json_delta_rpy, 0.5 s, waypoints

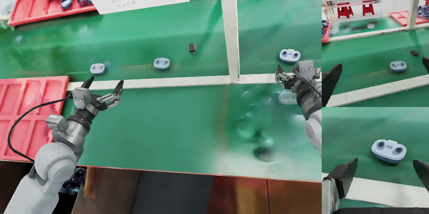R 654 -342 44, 87 13 -47, 15 -99 0, 77. L 536 201 197, 95 -16 -27, -17 -99 1, 100. Camera 145 -196 846, 39 29 -87, 12 -96 -27

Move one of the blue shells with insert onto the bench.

{"right": {"position": {"x": 41.5, "y": -2.7, "z": 8.2}, "rotation": {"roll": -0.1, "pitch": 0.0, "yaw": 3.4}, "grip": 0.76}}
